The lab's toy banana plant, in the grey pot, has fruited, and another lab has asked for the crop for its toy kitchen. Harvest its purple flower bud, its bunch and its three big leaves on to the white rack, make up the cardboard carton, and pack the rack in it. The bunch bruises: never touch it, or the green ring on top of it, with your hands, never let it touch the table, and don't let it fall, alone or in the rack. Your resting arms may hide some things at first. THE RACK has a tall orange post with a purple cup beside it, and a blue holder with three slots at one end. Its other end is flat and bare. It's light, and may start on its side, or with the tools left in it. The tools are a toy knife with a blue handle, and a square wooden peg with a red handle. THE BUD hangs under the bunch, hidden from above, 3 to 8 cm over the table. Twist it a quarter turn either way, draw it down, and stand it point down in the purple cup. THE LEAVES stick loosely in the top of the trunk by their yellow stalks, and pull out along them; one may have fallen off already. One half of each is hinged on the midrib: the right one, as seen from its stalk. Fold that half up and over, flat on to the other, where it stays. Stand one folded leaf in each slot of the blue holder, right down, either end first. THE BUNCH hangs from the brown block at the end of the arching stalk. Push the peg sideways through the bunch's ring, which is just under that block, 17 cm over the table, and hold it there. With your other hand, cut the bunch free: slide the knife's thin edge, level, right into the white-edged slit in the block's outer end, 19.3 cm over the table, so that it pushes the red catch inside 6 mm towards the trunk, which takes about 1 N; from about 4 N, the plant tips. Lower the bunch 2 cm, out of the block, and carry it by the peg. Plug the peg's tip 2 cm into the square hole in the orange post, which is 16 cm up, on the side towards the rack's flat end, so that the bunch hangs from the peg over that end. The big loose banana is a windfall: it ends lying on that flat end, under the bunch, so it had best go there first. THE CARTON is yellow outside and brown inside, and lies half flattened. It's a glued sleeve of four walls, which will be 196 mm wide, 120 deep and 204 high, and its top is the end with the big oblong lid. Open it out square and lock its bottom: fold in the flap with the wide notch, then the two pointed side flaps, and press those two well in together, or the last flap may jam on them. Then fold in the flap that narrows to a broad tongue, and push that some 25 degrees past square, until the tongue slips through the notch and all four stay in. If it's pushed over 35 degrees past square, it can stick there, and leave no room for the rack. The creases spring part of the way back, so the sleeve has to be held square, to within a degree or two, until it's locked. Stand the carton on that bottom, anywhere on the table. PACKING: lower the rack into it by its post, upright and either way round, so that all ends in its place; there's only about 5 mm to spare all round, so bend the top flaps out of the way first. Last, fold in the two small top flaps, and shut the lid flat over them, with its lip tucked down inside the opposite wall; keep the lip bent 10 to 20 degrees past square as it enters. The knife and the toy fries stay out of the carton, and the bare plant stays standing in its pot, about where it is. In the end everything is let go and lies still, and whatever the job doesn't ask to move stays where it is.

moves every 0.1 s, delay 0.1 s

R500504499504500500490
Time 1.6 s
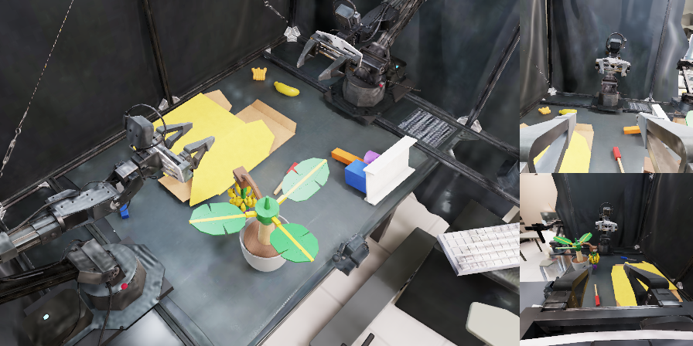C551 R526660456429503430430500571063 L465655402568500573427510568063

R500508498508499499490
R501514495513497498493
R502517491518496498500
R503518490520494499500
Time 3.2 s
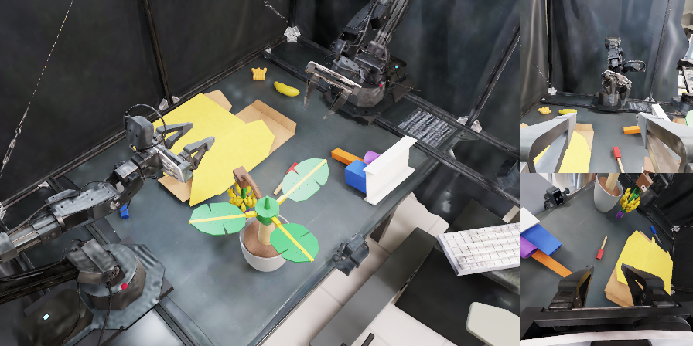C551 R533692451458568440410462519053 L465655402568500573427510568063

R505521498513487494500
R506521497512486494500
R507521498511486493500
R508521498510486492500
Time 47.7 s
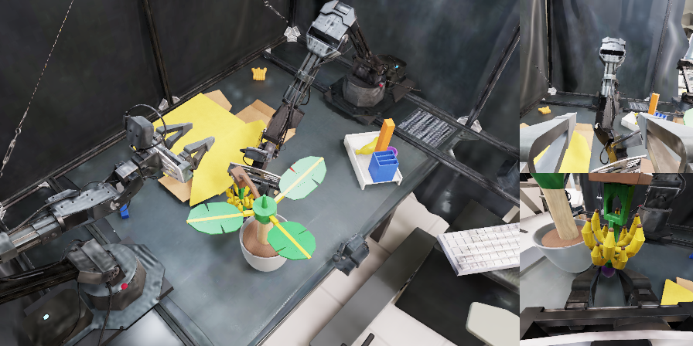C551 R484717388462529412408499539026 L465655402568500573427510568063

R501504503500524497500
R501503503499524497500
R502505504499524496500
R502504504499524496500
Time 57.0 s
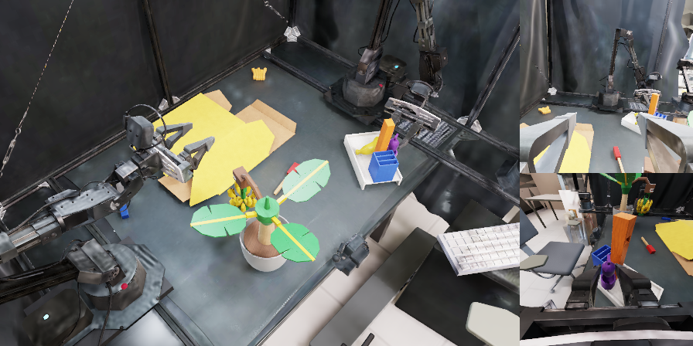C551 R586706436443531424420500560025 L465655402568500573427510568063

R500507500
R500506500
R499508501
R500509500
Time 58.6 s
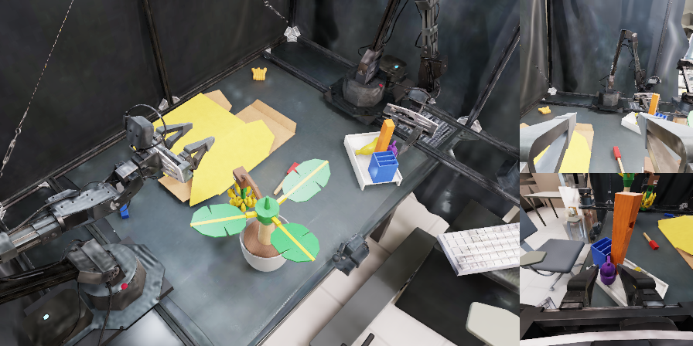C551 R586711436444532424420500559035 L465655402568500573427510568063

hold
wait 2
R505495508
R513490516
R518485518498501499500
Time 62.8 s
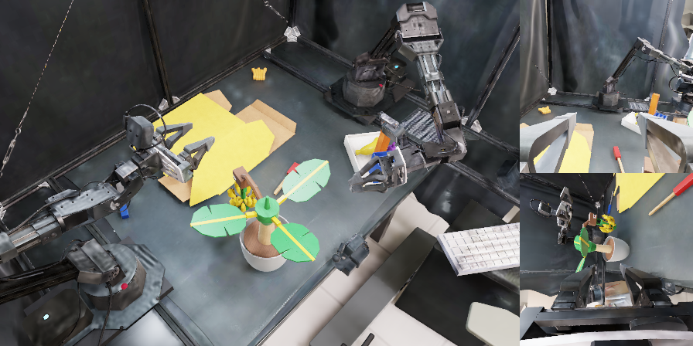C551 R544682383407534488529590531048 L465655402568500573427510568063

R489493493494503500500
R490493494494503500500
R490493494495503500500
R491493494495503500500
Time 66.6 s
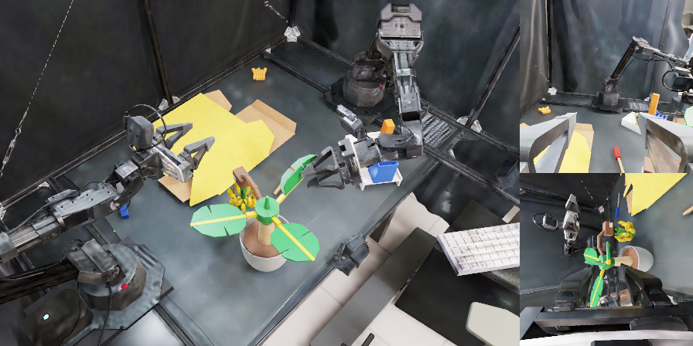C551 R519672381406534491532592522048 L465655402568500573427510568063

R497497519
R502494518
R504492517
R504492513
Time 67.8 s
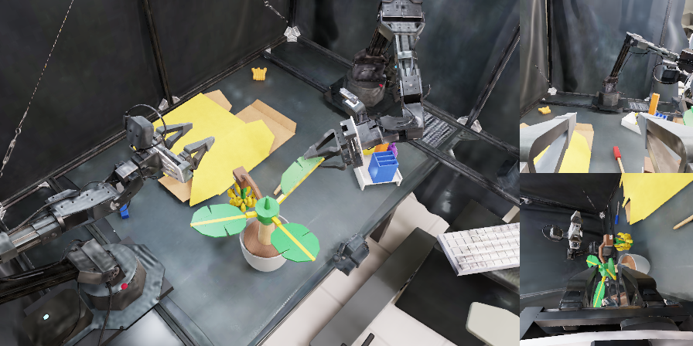C551 R520669390406533492531593521026 L465655402568500573427510568063

R506499501500499500485
R505499501500499500493
R505499502500499500493
R504498501500499500493
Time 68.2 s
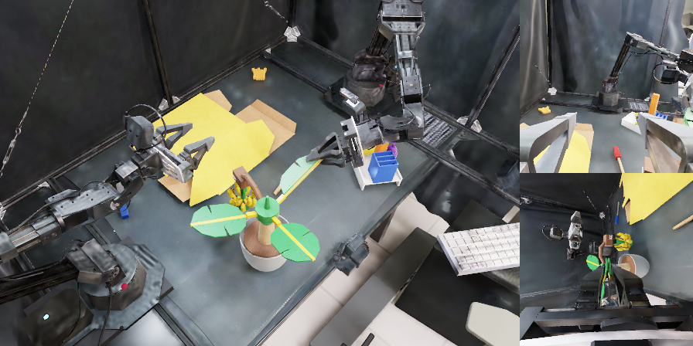C551 R520669391406533492531593521008 L465655402568500573427510568063

R504499500
R503499500
R503499500
R503499499
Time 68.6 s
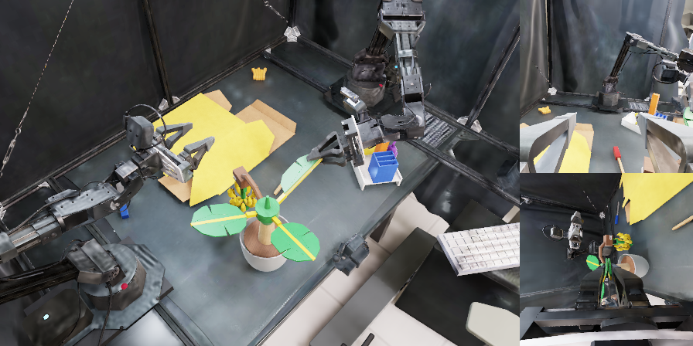C551 R521669391406533492531593521008 L465655402568500573427510568063

hold
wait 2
R502500498500501500493
R502500497501502501493
R503499497
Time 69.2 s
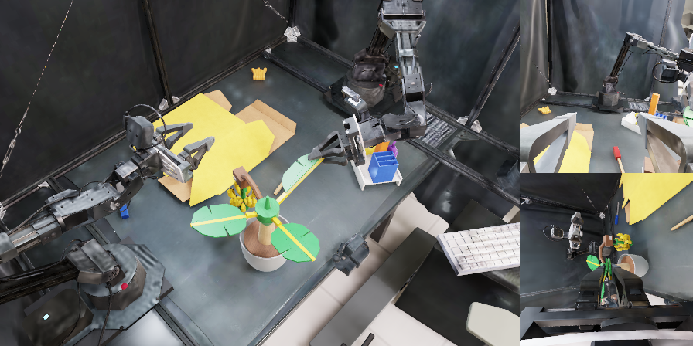C551 R522668391406533492531593521008 L465655402568500573427510568063

R503500497501503501493
R506499500
R508497503
R509496505
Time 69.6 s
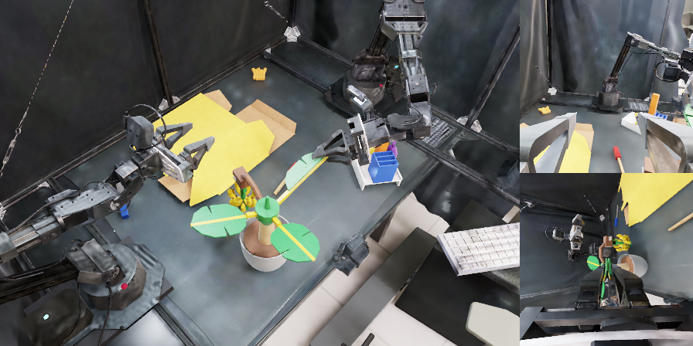C551 R524667392406533495531593521008 L465655402568500573427510568063

R510495507
R510494508
R506495509
R505496510503500500493
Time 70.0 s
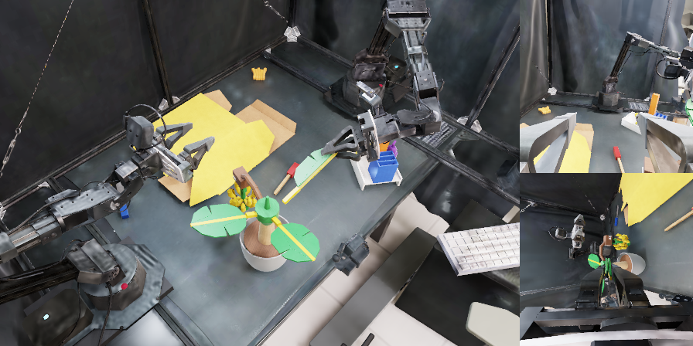C551 R529666393406533494531593521008 L465655402568500573427510568063

R507496511504500499493
R516494513510496496493
R524493514516493494493
R527493515518491493493
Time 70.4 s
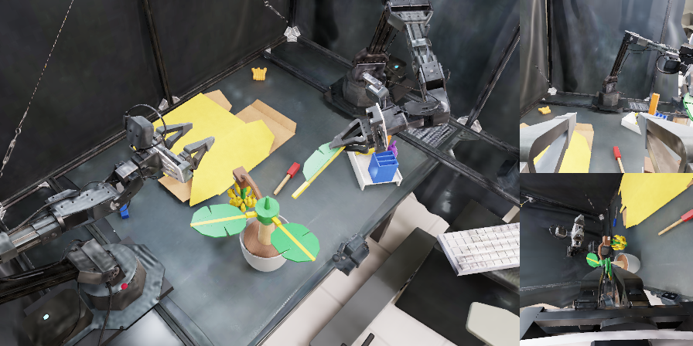C551 R536663397407537492532589532008 L465655402568500573427510568063

R528496515519491492493
R525498515518491492493
R524500514518491492493
R523502514518490492493
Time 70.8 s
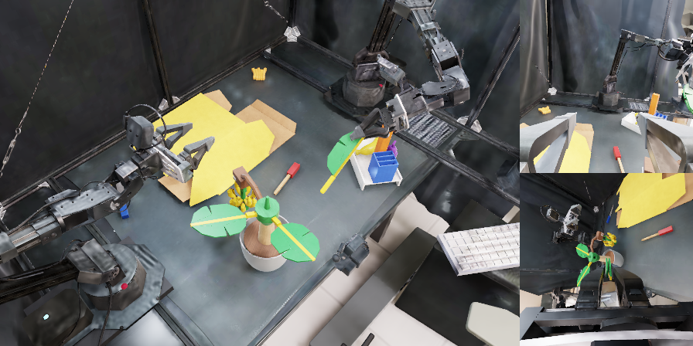C551 R545661401412546489534578553008 L465655402568500573427510568063

R522503514518489492493
R522504514518489492493
R521504514517489492493
R520505514517488492493
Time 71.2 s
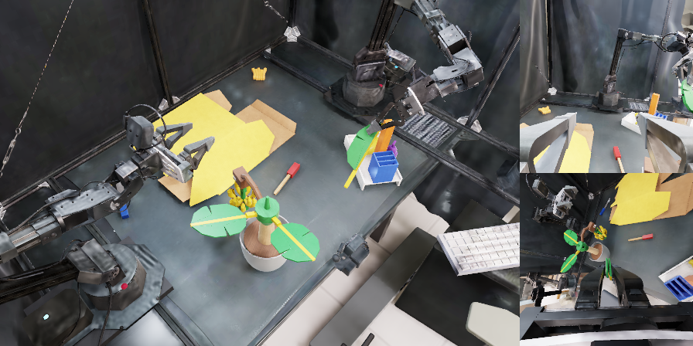C551 R555661405419557487531561573008 L465655402568500573427510568063

R520505514517488493493
R519506515517488493493
R519506515517488493493
R518506515517487492493
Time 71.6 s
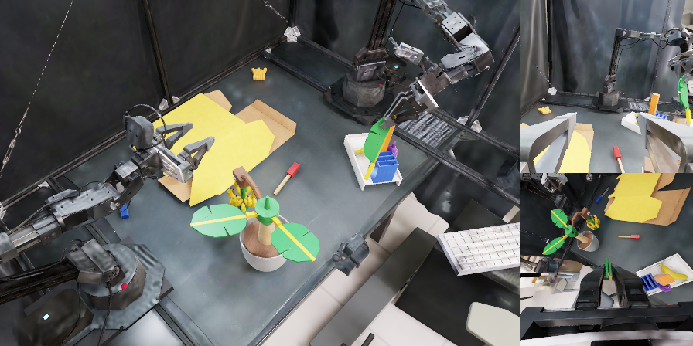C551 R563661410427567486522543588008 L465655402568500573427510568063

R517507515517487492493
R516507516516487493493
R515507517516487493493
R515506517516487493493
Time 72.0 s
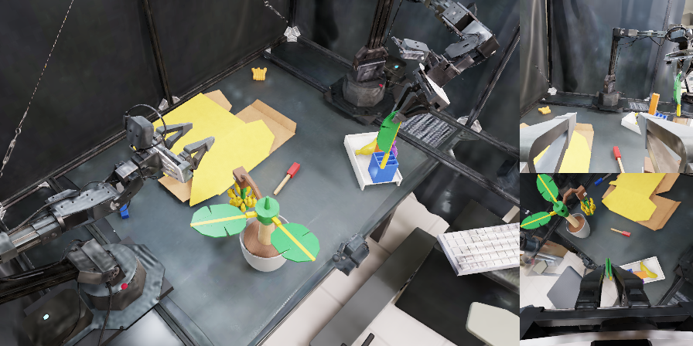C551 R571662415436576487508523597008 L465655402568500573427510568063

R514506518516487493493
R511509518514489494493
R508510517512491495493
R504510512509495496493
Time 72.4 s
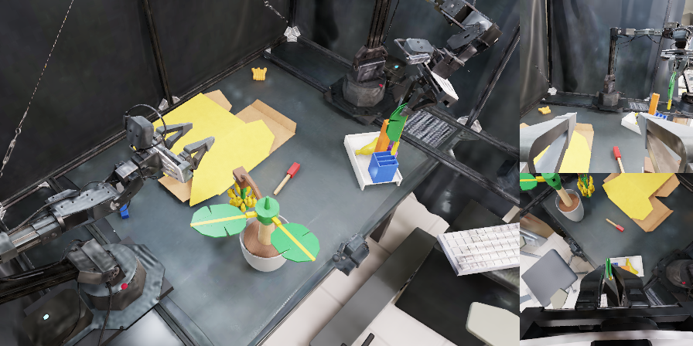C551 R577663423445583491490505599008 L465655402568500573427510568063

R500511509505498498493
R498512507
R497511506
R497511505
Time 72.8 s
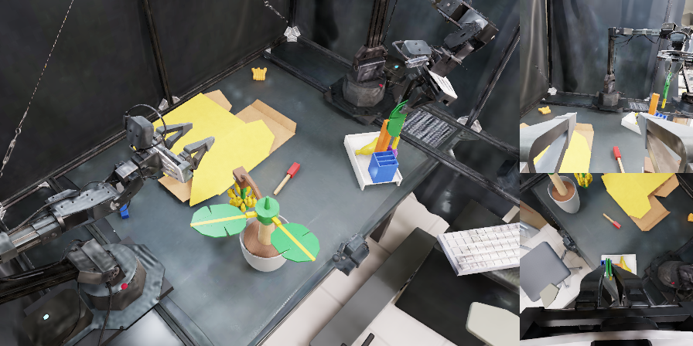C551 R577665426446584492487501599008 L465655402568500573427510568063

R497511504
R497511504
R497510504
R497509502
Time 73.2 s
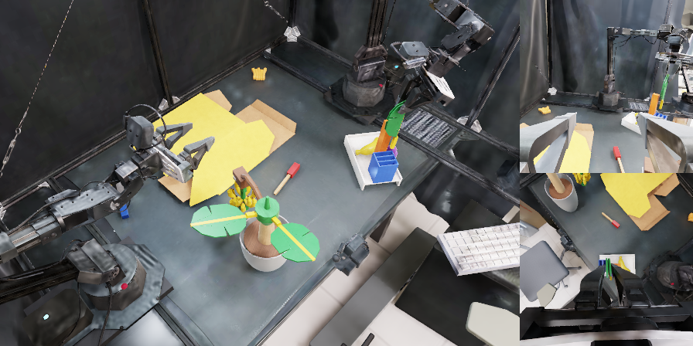C551 R577667428447584492487501599008 L465655402568500573427510568063

R497507500
R498505499
R498505498
R497505498
R497505498
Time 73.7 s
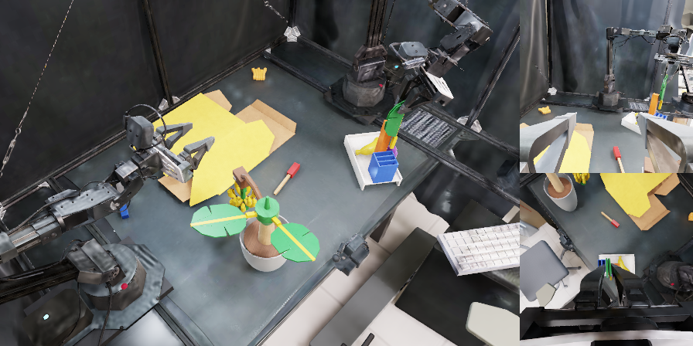C551 R577668429447584492486501599008 L465655402568500573427510568063

R497505499
R498505499
R498504499
R498502499
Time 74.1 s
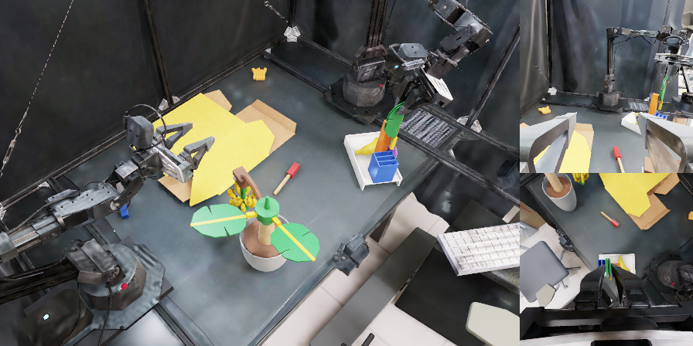C551 R577668428446584493487501599008 L465655402568500573427510568063

hold
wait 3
R500501501
R499502502500499500493
R498503502
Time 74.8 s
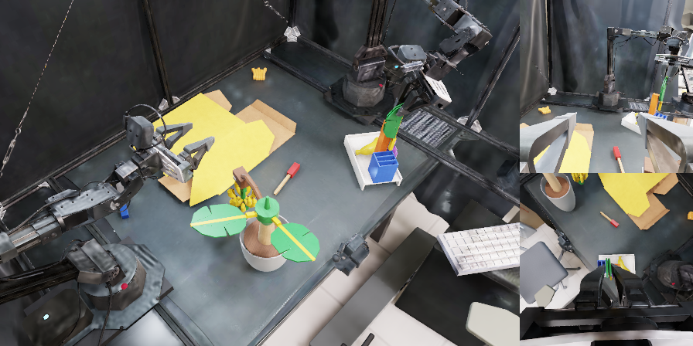C551 R577669428446584493488500599008 L465655402568500573427510568063

R498502503
R498500503
R499499503
R499498503
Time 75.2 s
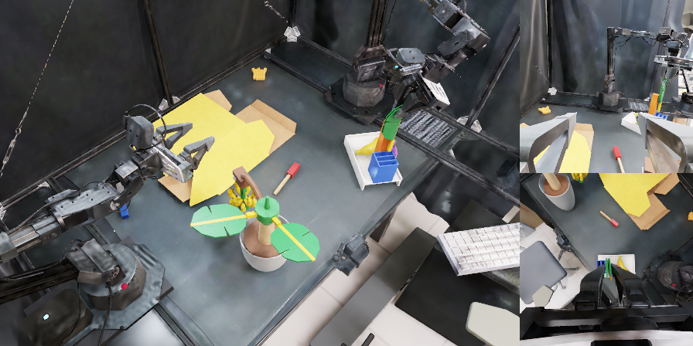C551 R576671428446584494487499599008 L465655402568500573427510568063

R499497502
R499501502
R499506502
R499508501
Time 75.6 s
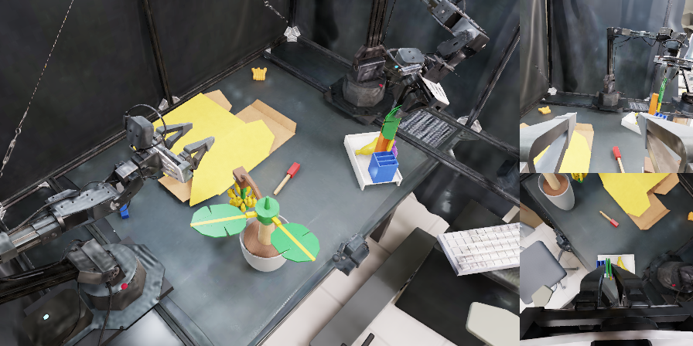C551 R576671429446584494487499599008 L465655402568500573427510568063

R500508501
R500507501
R500507501
R500507501
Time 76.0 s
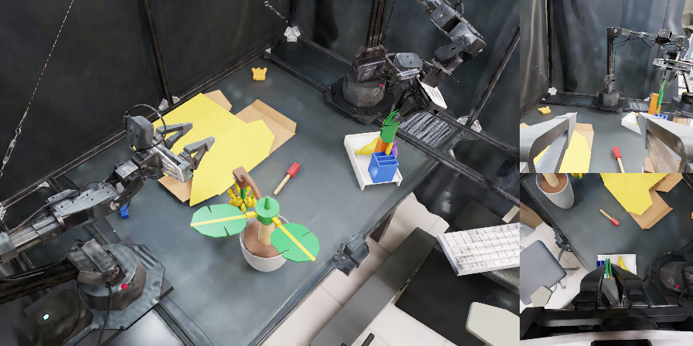C551 R576674429446584493487500599008 L465655402568500573427510568063

R500508501
R500505500
R500503500
R500501501
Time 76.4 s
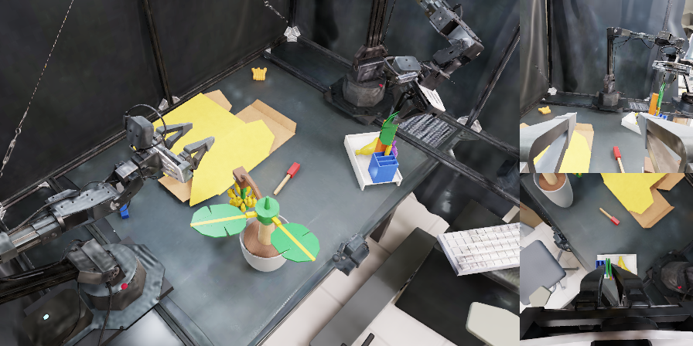C551 R576676429446584493487500599008 L465655402568500573427510568063

hold
hold
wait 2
R501505500
R501509500
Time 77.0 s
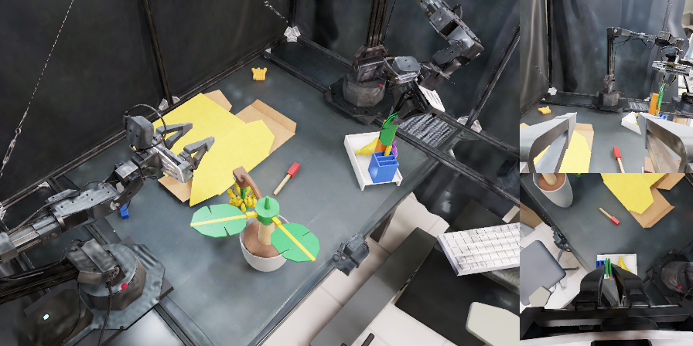C551 R576677429446584493487500599008 L465655402568500573427510568063

R503511500
R502508500
R503508499
R503508500
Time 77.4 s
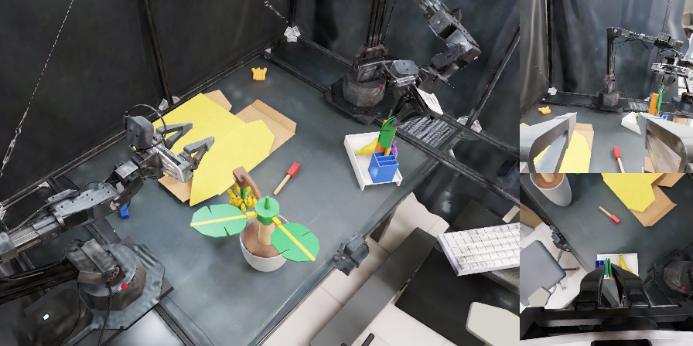C551 R576679429446584493488501599008 L465655402568500573427510568063

R503509500
R503510499
R504509499
R503506499
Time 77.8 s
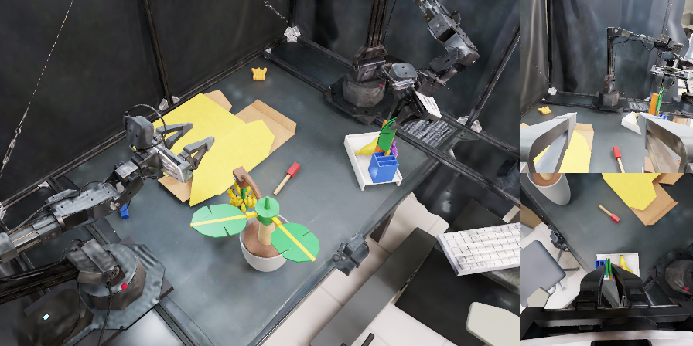C551 R576682429446584493488501599008 L465655402568500573427510568063

R503503500
R503503500
R503502500
R503501499500498500514
R502502499500499500508
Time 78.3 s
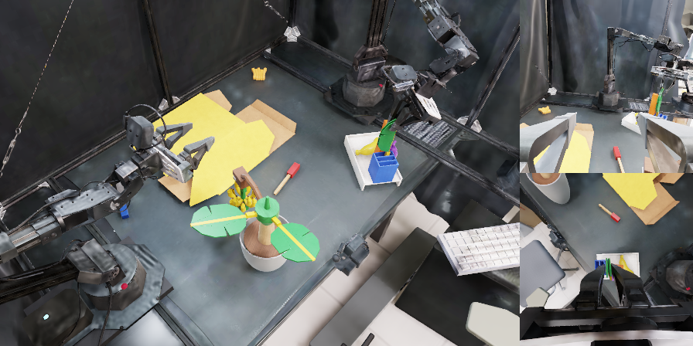C551 R576683429446584493488501599009 L465655402568500573427510568063

R502502500501499501505
hold
R501502501
hold
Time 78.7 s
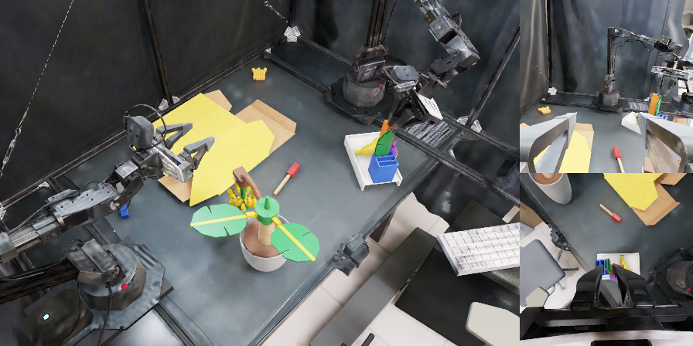C551 R577683429446584492487501599016 L465655402568500573427510568063

hold
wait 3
R502490501 L510495489505505500485
R504481501 L519491478509510499485
R504479500 L521492476509510499491
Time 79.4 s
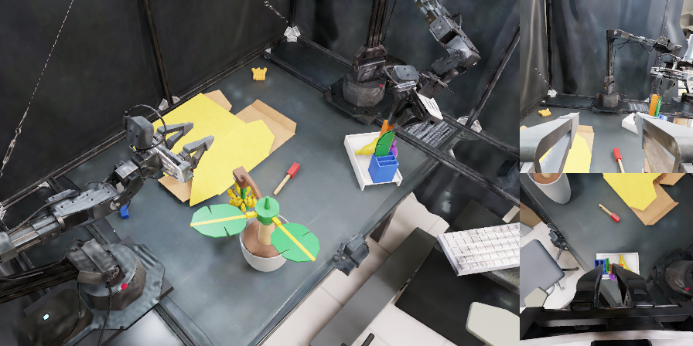C551 R577682430446584494488500599016 L467654400570497572429508570054

R505477497498499501500 L522493473509511500500
R506476495497498502500 L523491470510511499500
R506479495498498502500 L519493474509510499500
R509489490496495507500 L520493471509510499500
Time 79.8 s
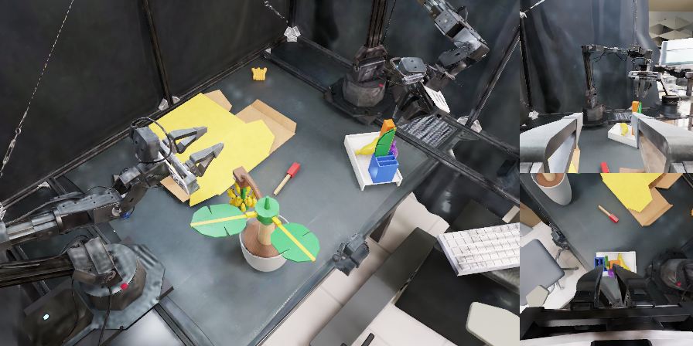C551 R580677430445583494487499599016 L474649391578488561438498579049

R513499485495493511500 L520491470511509500500
R514502484495493512500 L520493469509510499500
R513505486495493512527 L519494468509510499500
R510507487494493513527 L519493467511508500500
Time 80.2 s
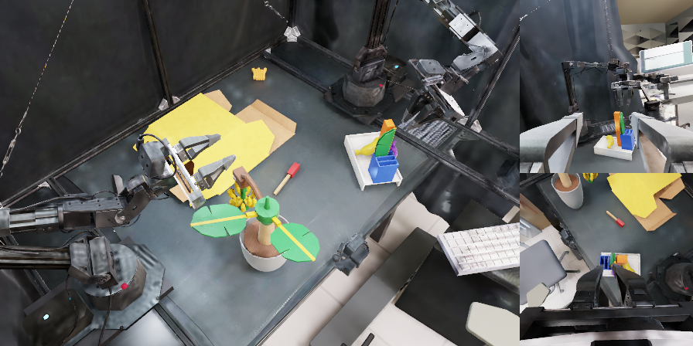C551 R585678426437577487480500598021 L481646381584480550447487584049

R510507487494493513516 L520492465512508500500
R510507488493493513500 L520494462510508501500
R509506488493493512500 L519493463510507501500
R508506488493492512500 L520493460511507501500
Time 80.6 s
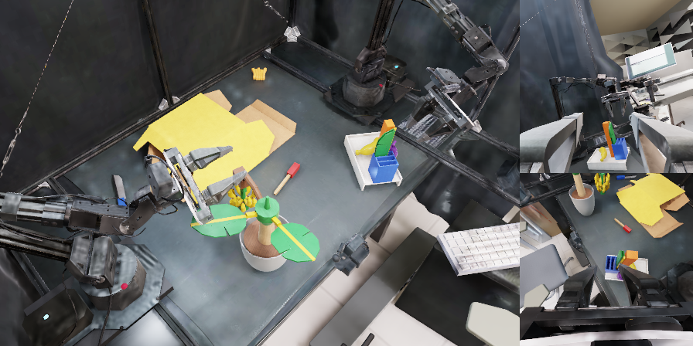C551 R589682422428566477472503596042 L487644370588475539455473585049

R504502491495494509500 L513494473507505499500
R503502492495494509500 L512497472507504500500
R503504492494494510500 L514501469508503503500
R504506490493493512500 L517502458510505504500
